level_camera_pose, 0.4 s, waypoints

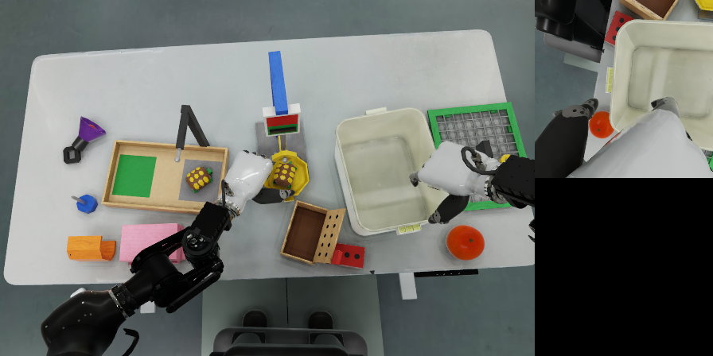R 254 737 179, -9 98 -18, -27 15 95, 60, tips 42 84 228, 50 164 224, 11 109 168, -6 123 161, -22 138 155. L -18 887 272, 62 74 26, -21 -16 96, 71, tips -54 76 231, -63 168 224, -16 105 170, 1 120 164, 17 134 159. Camera 869, -5 96 29, 100 5 0
R564684295491598482473515595060t500500500i500500500m500500500r500500500l500500500 L495722318562574526479484596071t500500500i500500500m500500500r500500500l500500500

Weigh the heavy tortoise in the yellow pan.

Rt500499500 L494720317561575526480483596075t501501500i501499501
